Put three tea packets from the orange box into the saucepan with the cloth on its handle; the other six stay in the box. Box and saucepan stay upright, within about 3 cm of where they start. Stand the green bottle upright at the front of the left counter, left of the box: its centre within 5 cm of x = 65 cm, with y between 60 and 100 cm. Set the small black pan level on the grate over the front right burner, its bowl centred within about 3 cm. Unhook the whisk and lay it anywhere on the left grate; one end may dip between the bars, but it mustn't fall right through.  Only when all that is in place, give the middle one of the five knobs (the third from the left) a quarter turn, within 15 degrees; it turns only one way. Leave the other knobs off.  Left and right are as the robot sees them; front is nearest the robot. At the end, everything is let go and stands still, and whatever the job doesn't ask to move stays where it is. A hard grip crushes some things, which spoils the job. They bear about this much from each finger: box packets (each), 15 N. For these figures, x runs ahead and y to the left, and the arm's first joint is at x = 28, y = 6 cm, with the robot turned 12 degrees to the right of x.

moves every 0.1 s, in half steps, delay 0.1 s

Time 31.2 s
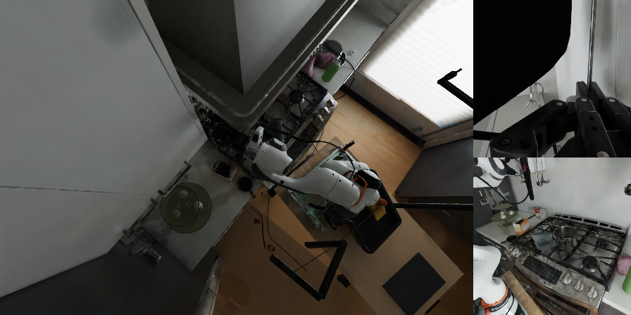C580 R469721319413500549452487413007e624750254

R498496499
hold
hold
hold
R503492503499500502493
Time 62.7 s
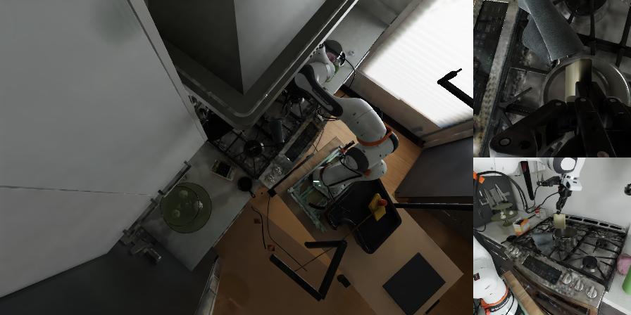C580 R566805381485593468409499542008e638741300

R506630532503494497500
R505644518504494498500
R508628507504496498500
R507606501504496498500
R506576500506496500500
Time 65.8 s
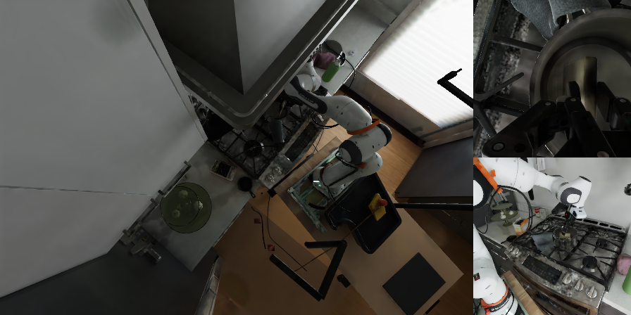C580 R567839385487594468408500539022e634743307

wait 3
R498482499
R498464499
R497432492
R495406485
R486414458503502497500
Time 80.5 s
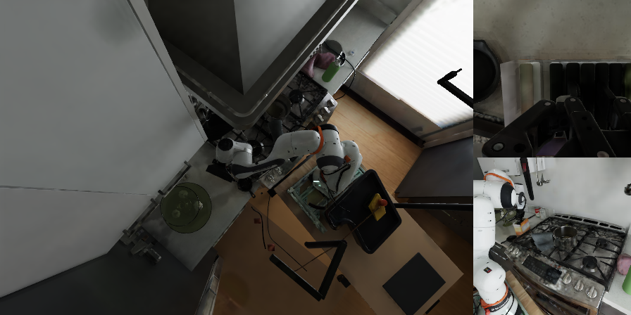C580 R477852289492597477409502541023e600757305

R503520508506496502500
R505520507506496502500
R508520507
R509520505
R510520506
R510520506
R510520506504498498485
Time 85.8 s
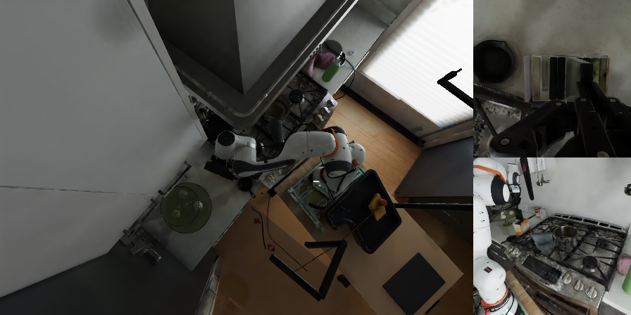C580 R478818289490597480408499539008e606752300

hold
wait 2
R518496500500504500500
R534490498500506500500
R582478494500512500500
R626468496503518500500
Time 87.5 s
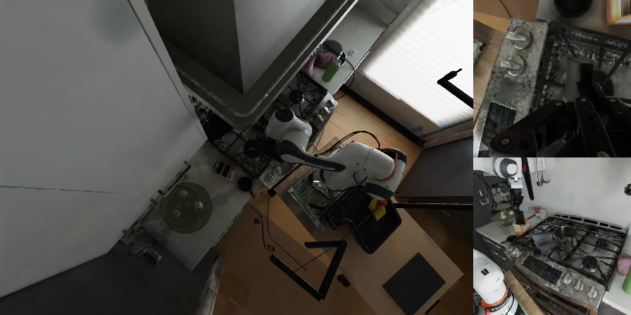C580 R539801313490597478410501544008e652741275

R581506672504490498500
R562508681505490497500
R545508688504492495500
R532504695504492495500
R526502701502492494500
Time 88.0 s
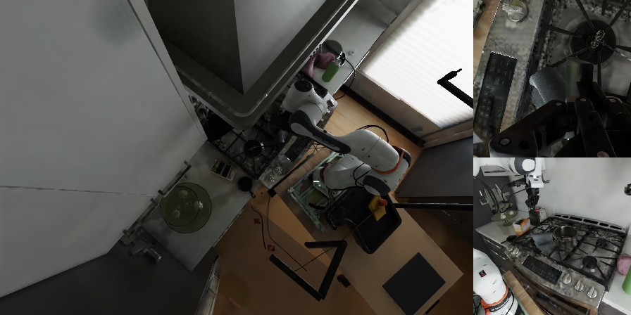C580 R553800344488597479410498543008e650741280

R525500705502492494500
R522504697501492493500
R520506687502492491500
R514530658502492491500
R510550631504492493500
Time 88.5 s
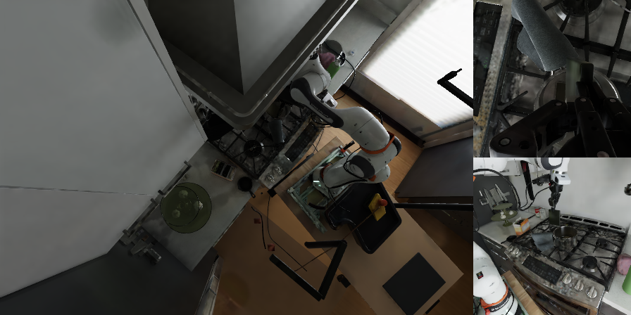C580 R559799374488597479410498543008e641740294

R506590593502492494500
R504620565502492494500
R502644544504492495500
R505660528505492497500
R508644518505492497500
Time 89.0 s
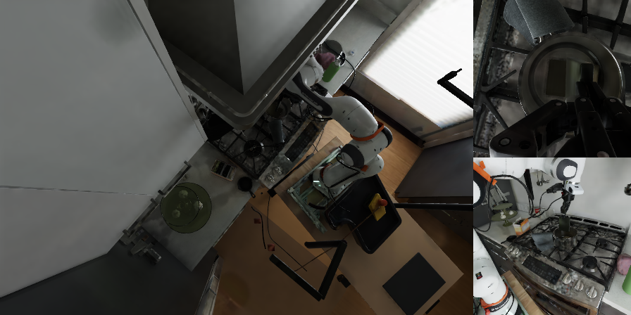C580 R559818387490597477409500542008e634743304

R509622511505492497500
R506592508507492498500
R505572507507492498500
R503558508507492498500
R503552508507494498500
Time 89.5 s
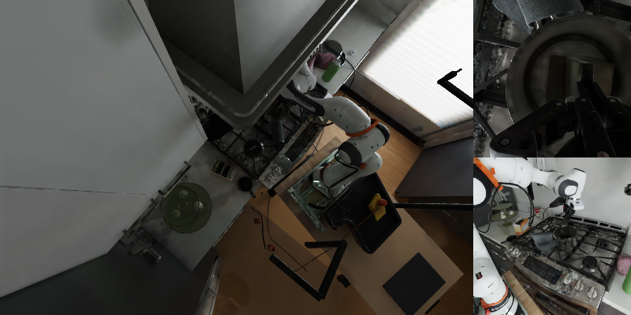C580 R559834387491597477409501542008e633743306

R502540510506494500500
R502532510506492500500
R502526510506492500500
R502524510506492500500
R502524510506492500500
R502524510506492500500
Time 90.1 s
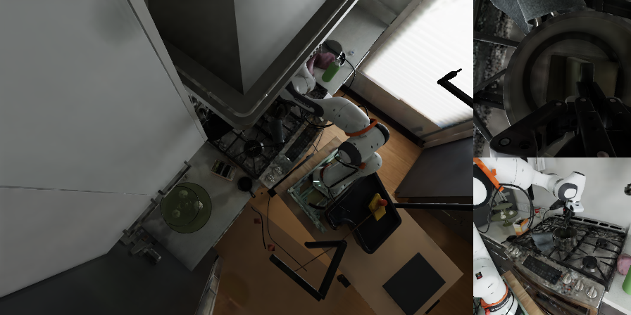C580 R559837387490597477409501542008e632743306

R503522508504494498500
R505518507
R509514508
R509514508
R509514508
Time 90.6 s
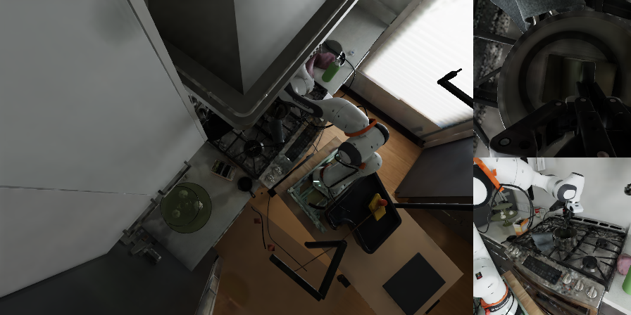C580 R559838387491597479408500539008e632743306

R509514508
R505506504
R500500500
R500500500501500498515
R502500501501500498514
R502500501501502498512
R502496501
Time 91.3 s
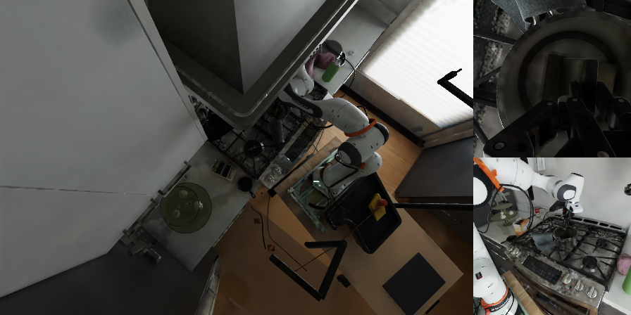C580 R559839387491597479408500539022e632743306

R502492501
R502490501
R502490501
R500490500
R500490500
R500490500
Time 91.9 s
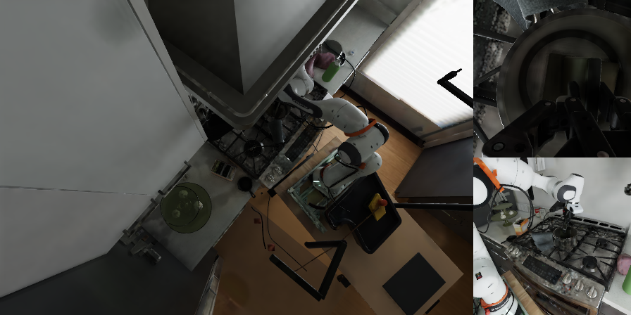C580 R559839387491597479408500539022e632743306

R500492500
R498478499
R500466497
R499440492
R500420484
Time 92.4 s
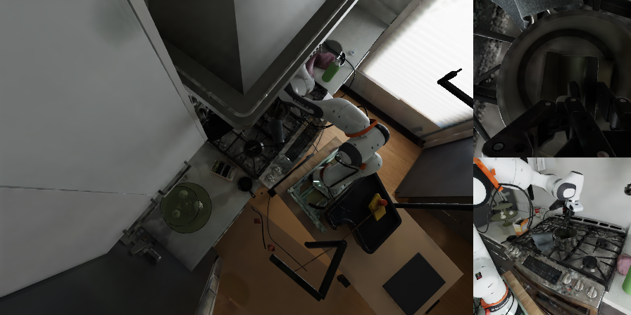C580 R558834388491598480408499540022e633743305

R493428459
R484444436500500500500
R473472391503500500500
R463494356
R460510324503500503500
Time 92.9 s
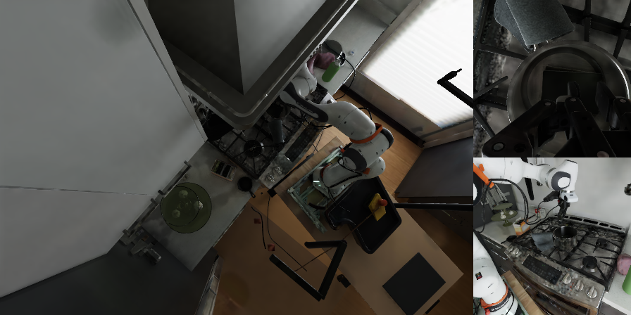C580 R554823377491598481408499539022e637741297

R458516314506500505500
R459518310506502508500
R460516311506502508500
R458516314505504510500
R455516317505504510500
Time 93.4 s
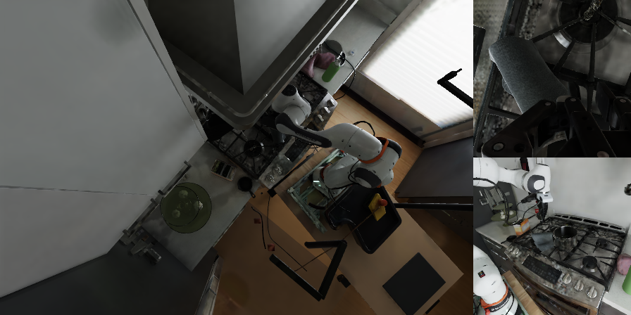C580 R543825343491599486408497538022e645740283

R440518325503504508500
R429520332502504510500
R407524348501502508500
R391526360499502507500
R373530375496502505500
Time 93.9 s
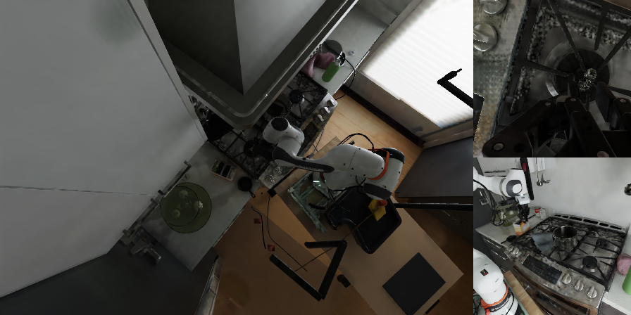C580 R530827312488599492408492538022e647741275

R353532385492502503500
R333532405490502502500
R317534420490502499500
R304534448490500499500
R292536470489500498500
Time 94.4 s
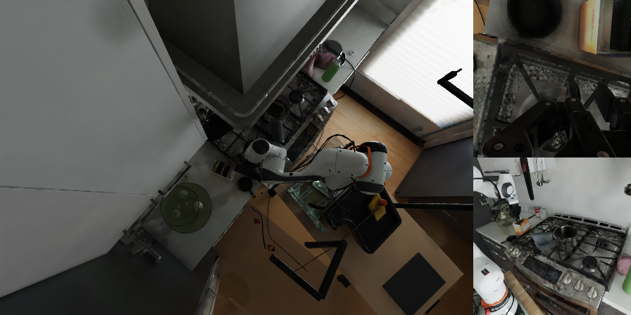C580 R505831294486599495408489538022e631742284

R300536492487500499500
R310538504486502498500
R349552506487502497500
R381564502490502494500
R422566498492500493500
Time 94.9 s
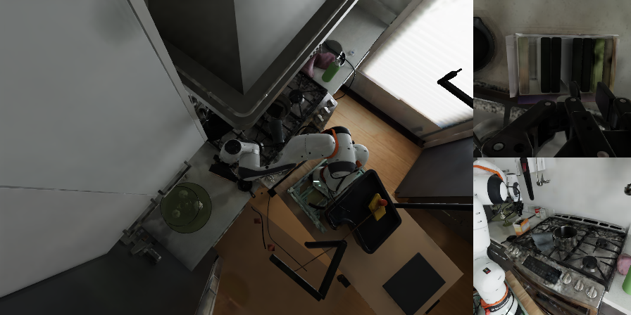C580 R475836295484598491409488539022e607751300

R450560493495500493500
R473540492497500495500
R485524492
R491514495
R494510495
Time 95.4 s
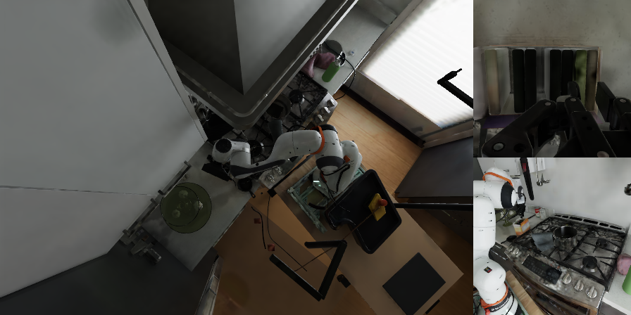C580 R470842295485598489409490539022e599757304

R495512496
R498514496
R498514496
R498512496
R497506497
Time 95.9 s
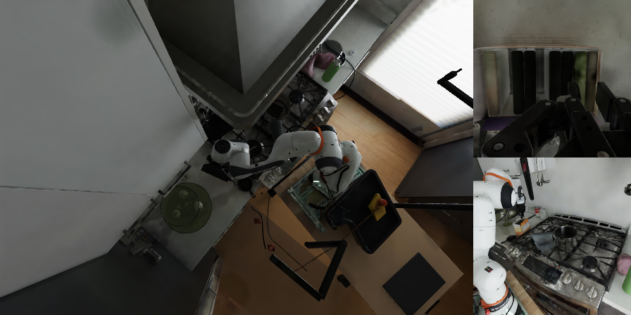C580 R469843294486598489408491539022e598758304

hold
hold
hold
hold
hold
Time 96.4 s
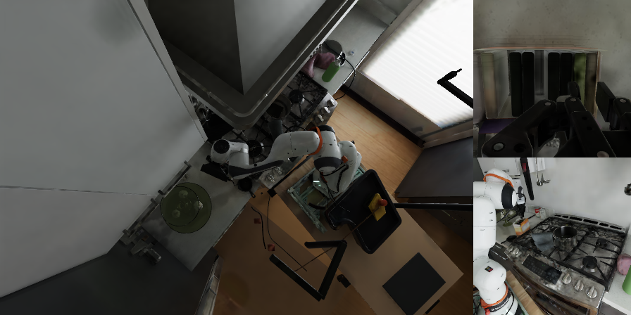C580 R469844294486598489409492539022e597759304

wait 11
R503508500
R501516498
R501524498
R498530499
R494532500
R492530503
R489528504
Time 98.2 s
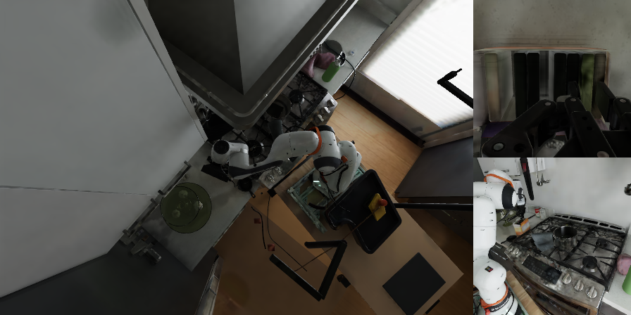C580 R470847294488599489408493539022e597759304

R489526504
R489526504
R489526506
R489526506
R489526506
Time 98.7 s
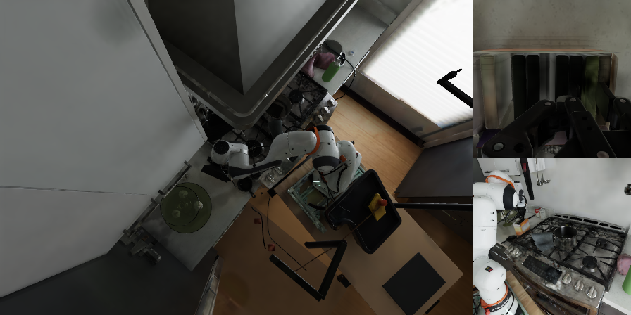C580 R470851294488599488408494540022e596760305

R489526506
R489526506
R490522505
R490522505
R490520505
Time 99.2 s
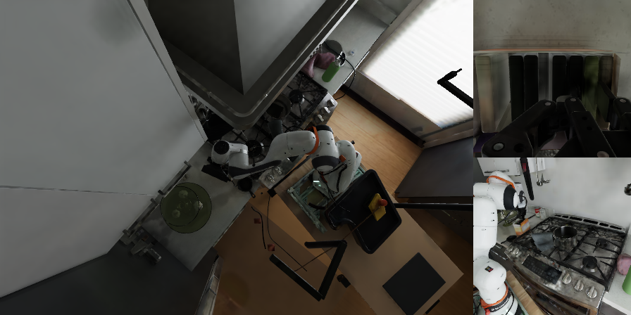C580 R470852294488598488408494540022e595760305

R490522505
R490522505
R490522505
R495522503
R495522503
R497522503
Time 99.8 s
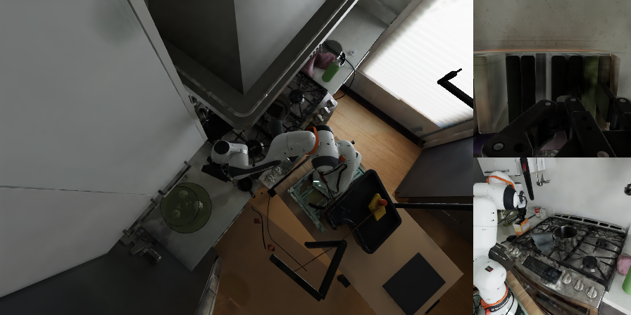C580 R469852294487598488409493540022e595761305

R497522503
R497522503501498498500
R497522503501498496500
R495522503500498494500
R495524503498498490500
R495524503496498489500
R493524505496498489500
R493524505498498490500
R495524503498498493500
R495524503
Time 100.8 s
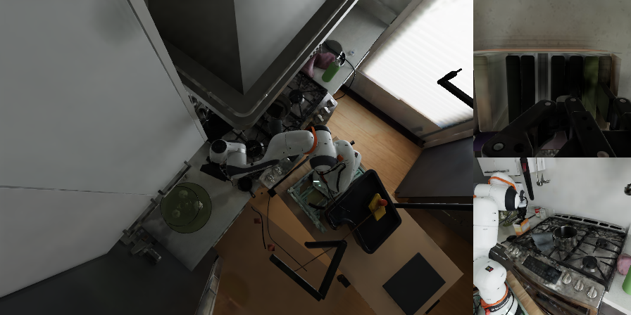C580 R469852294491599487408497540022e594762306

R495524503
R495524503
R496524502
R497524503498498496485
R497524503500498497485
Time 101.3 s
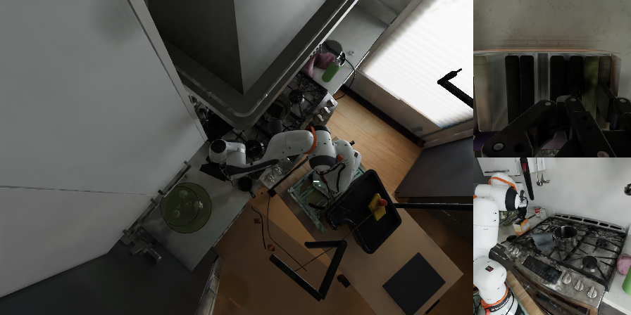C580 R469852294491599487408497540020e593762306

R497524503500498497488
R497524503
R497524503
R497524503
R497524503
R497524503
R497524503
R497524503
R497524503
R497524503
R497524503
R497524503
R497524503
R497524503
R497524503
R497524503
R497524503
R497518503
R497512503
R497506503
R497500503
R497494503
R499488502
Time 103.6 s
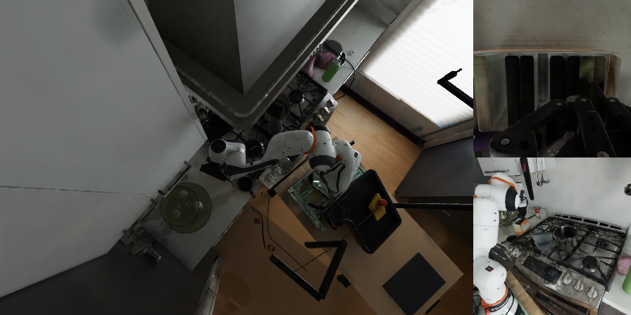C580 R469852294491599487408497540007e593763306

R497482503
R497478503
R497468503
R497462503502498501500
R500452503
